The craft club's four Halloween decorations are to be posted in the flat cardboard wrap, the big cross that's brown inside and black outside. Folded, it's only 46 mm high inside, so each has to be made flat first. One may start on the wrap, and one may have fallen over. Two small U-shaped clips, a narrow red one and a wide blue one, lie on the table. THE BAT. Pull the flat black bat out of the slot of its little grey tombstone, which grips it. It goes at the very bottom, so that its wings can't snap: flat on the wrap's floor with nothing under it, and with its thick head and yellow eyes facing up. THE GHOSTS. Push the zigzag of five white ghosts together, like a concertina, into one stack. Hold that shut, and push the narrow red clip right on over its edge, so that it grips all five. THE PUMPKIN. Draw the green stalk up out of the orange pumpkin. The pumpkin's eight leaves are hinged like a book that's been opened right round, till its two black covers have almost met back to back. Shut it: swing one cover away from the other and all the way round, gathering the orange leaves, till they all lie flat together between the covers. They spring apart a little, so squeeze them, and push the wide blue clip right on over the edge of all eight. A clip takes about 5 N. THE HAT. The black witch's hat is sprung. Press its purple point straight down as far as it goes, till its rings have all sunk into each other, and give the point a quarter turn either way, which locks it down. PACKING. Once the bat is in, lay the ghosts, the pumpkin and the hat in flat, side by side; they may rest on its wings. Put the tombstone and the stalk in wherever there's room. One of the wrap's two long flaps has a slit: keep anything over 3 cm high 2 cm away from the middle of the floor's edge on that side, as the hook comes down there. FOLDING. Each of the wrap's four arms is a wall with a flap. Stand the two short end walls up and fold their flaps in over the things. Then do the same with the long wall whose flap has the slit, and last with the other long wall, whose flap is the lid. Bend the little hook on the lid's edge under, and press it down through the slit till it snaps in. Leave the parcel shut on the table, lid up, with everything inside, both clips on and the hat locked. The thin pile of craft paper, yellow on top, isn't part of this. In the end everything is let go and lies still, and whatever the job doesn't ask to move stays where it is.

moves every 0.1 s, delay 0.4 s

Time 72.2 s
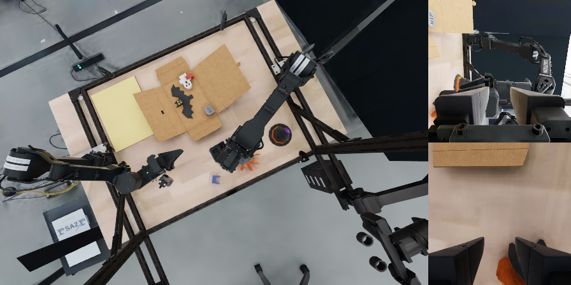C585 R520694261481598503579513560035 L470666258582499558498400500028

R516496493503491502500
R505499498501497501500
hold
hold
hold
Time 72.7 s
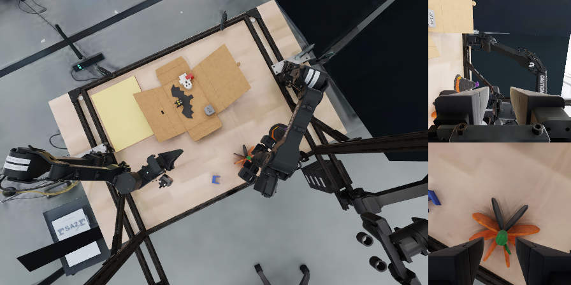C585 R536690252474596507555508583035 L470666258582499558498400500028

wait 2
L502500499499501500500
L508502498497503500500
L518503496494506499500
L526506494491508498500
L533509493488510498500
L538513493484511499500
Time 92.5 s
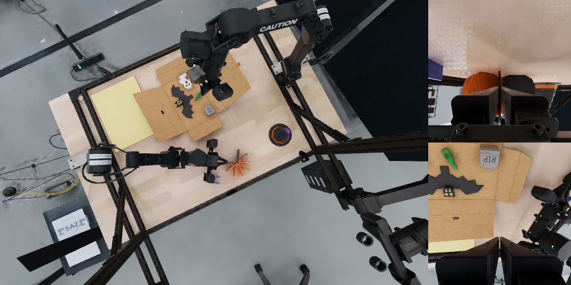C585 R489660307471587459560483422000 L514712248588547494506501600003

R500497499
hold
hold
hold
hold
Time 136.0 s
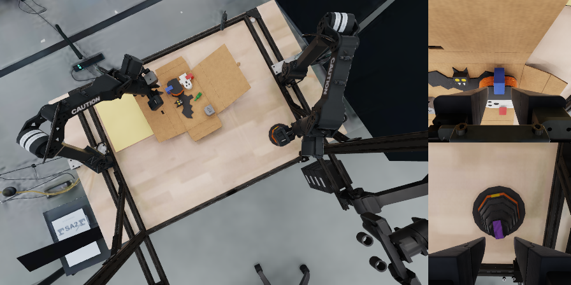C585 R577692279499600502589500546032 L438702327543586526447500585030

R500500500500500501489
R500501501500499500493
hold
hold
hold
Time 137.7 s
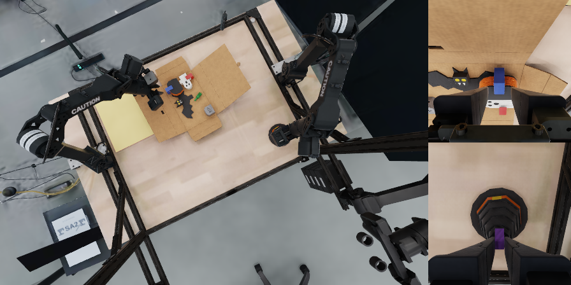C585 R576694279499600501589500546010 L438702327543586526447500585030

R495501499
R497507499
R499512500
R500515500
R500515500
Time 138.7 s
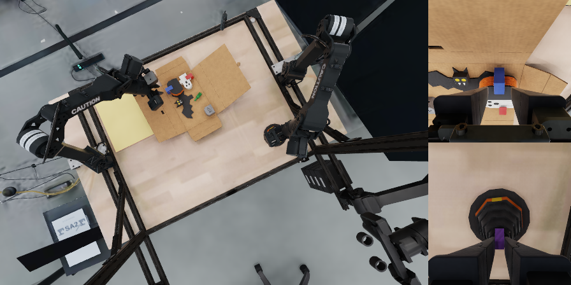C585 R571700279499600501589500546010 L438702327543586526447500585030

R500509500
R500508500
R500507500
R500507501
R500506501
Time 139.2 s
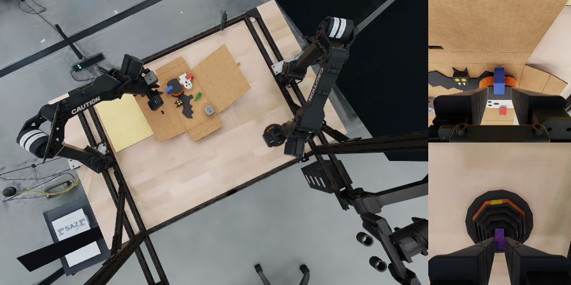C585 R571705279499600501589500546010 L438702327543586526447500585030

R500505500
R500505501
R500505501
R500506501
R500506501
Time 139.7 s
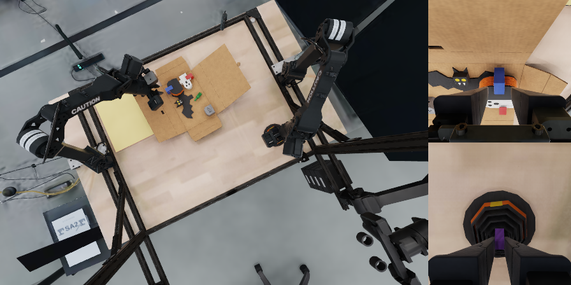C585 R571708279499600501589500546010 L438702327543586526447500585030

R500506501
R501505500
R500505500
R500506501
R500505501
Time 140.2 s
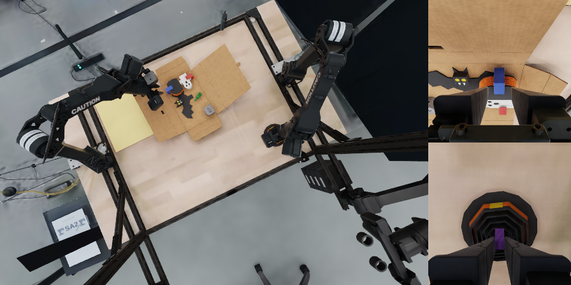C585 R571710279499600501589500547010 L438702327543586526447500585030

R501503500
hold
R500502501501521500491
R500502501501541500491
R500501501501552499491
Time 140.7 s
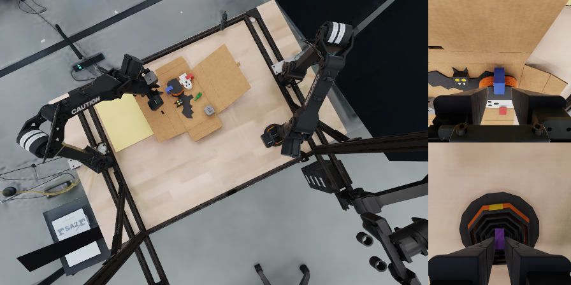C585 R571712279499600501589500547010 L438702327543586526447500585030

R500501501501551499491
R501502501501551499491
R500501500500551500491
R500501501501551500491
R500501501501551499491
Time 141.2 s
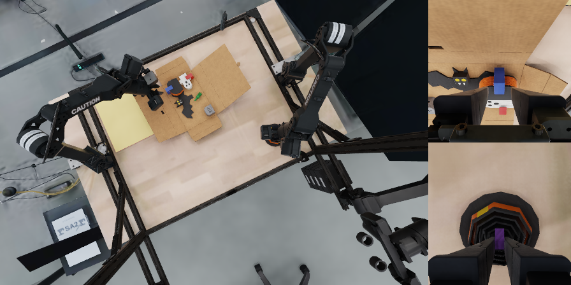C585 R571712279500600502599501486010 L438702327543586526447500585030

R500501500500551499491
R500501500500551500491
R500502501501530500491
R500501501501510500491
hold
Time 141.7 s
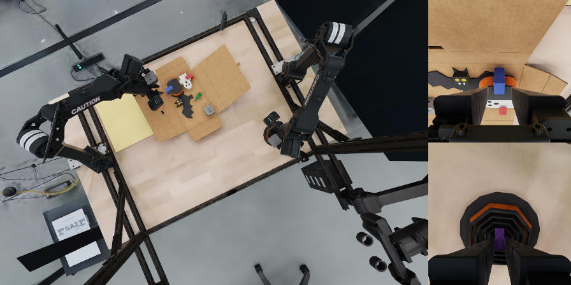C585 R571712279501600502559501419010 L438702327543586526447500585030

hold
hold
hold
hold
hold
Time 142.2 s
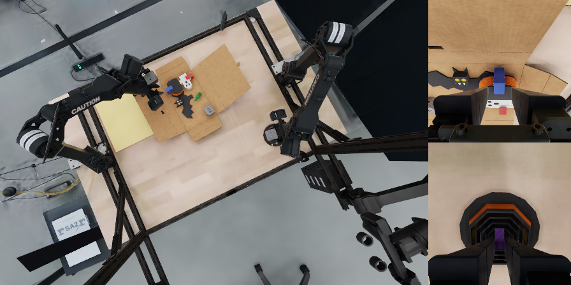C585 R571712279501600502528501404010 L438702327543586526447500585030

hold
hold
hold
R500488501
R500475501
R500468501
R500467500
R500480499
R500493499
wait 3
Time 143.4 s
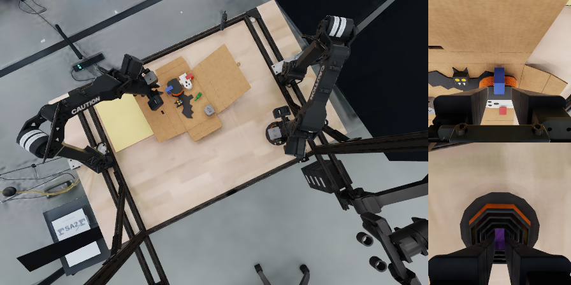C585 R571699280501600503527503404010 L438702327543586526447500585030

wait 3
L494479492501494499500
L487460483501489499500
L484449479501486498500
L484449479502486498500
L484449479502486497500
L483449479502485497500
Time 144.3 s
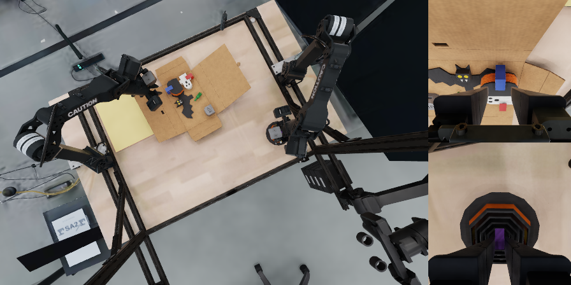C585 R571699280500600503527502404010 L436694324542586530442500581030

L483449479502486497500
L484449479501486498500
L490469488501491499500
L497489496
hold
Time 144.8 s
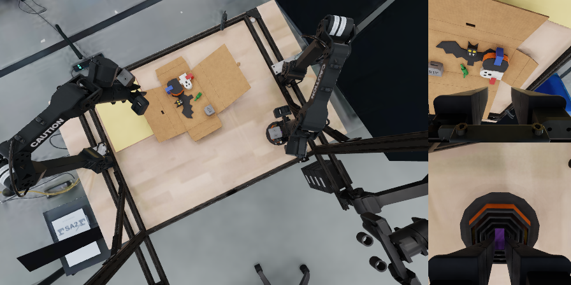C585 R571699280500600503527502404010 L428668314536583543424500565030

hold
hold
R496499499
R486497494
R471495487499500500491
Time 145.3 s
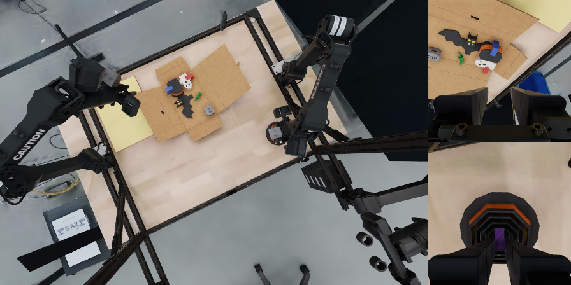C585 R571699280500600503527502404010 L425660311533582547419500558030

R455493483498500501491
R440492482
R426492487498500502491
R414494495498499502491
R406496506498499503491
R402498519
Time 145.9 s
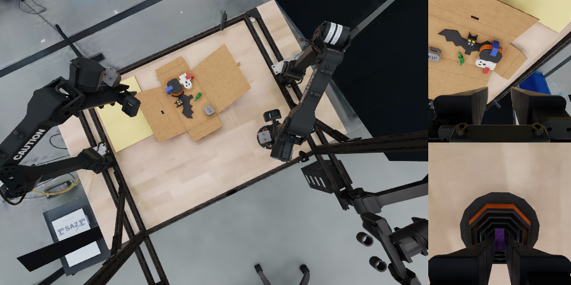C585 R554697273500600501527501404010 L425660311533582547419500558030

R403500532500500503491
R407502542500500504491
R417504550500499504491
R430505552
R445505549501500502491
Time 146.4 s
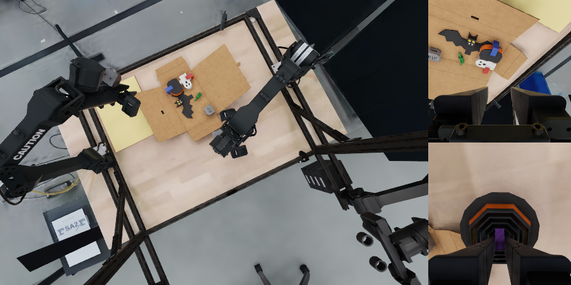C585 R508696278497600498527499404010 L425660311533582547419500558030

R461504539
R478503524
R491501510
hold
hold
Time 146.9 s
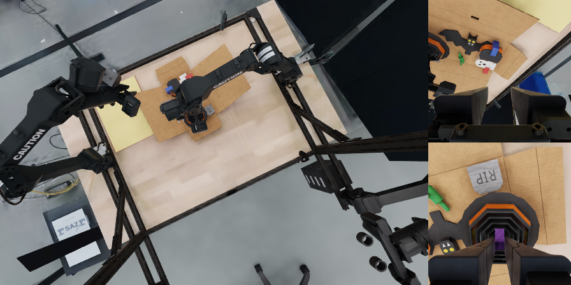C585 R475699301493600498527500404010 L425660311533582547419500558030

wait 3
R500503500
R501507500
R500508500
R500507500
R499505500
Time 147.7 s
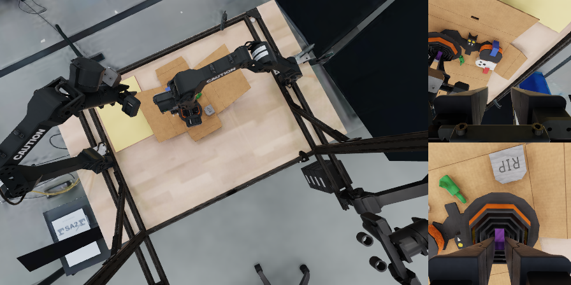C585 R473700304494600499527501404010 L425660311533582547419500558030

R500506500
R500506500
R500506500
R500506500
R499505500
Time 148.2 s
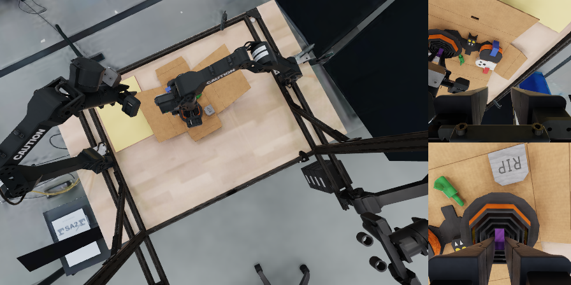C585 R473703304493600499527501404010 L425660311533582547419500558030

R500503500
R500503500
R500504500
R500505500
R500505500
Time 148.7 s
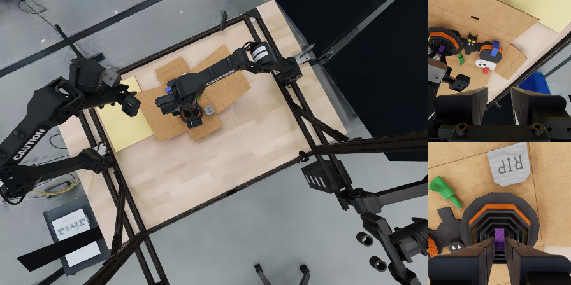C585 R473705304493600499528501404010 L425660311533582547419500558030

R500505501
R500506500
R500504500
R500502500
hold
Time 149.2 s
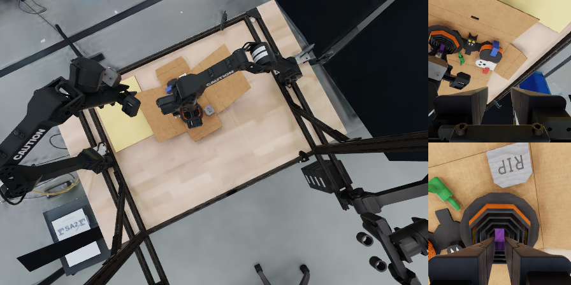C585 R473707304493600499528501404010 L425660311533582547419500558030

R500501500500500501517
R499500500500500501517
R500500501500500500514
hold
hold
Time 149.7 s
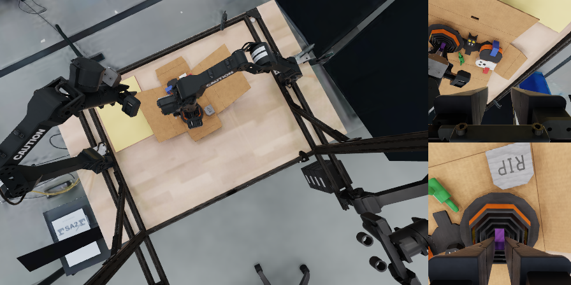C585 R473708304493600499528501404011 L425660311533582547419500558030

hold
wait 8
R502483500 L503480512497506499470
R503466502 L507460524494512498470
R502473501 L506469518496509498482
R500490500 L503492505498503500500
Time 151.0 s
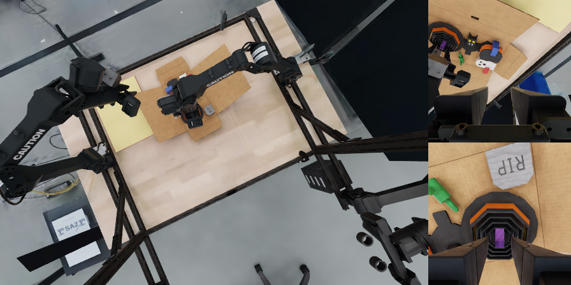C585 R473708304493600499528500404025 L425660311533582547419500558030

R500501500500500500475
R500501501501500500475
R500501500500500500486
hold
hold
